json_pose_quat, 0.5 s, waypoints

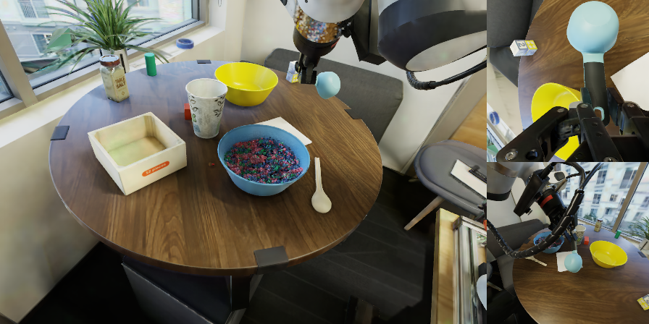R 582 -33 165, 23 -62 -75, -35 67 -66, 23. Camera 421 514 392, 33 -66 -67, -85 -52 10
{"arm": {"position": [0.582, -0.033, 0.165], "rotation": [0.043, -0.211, 0.912, -0.350], "gripper": 0.023}}

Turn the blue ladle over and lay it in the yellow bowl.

{"arm": {"position": [0.658, -0.065, 0.212], "rotation": [0.331, -0.059, 0.880, -0.335], "gripper": 0.000}}
